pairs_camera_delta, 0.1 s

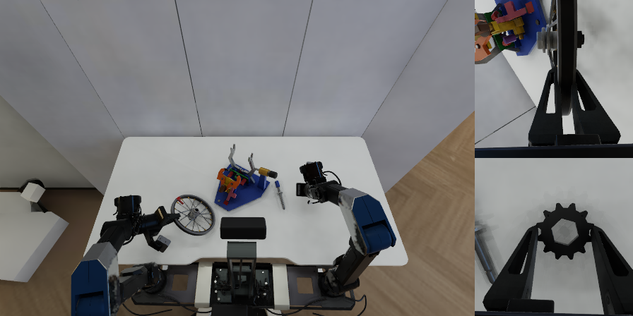R 279 128 998, 4 9 99, 100 4 -4, 47. L -219 214 883, 67 0 74, -53 70 48, 12. Camera 951, -1 -57 -82

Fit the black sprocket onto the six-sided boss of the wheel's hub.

R: position x=-1 y=-2 z=-1 rotation rx=+0.3 ry=-0.1 rz=+0.1 grip=-45 | L: position x=+0 y=+0 z=+0 grip=-12
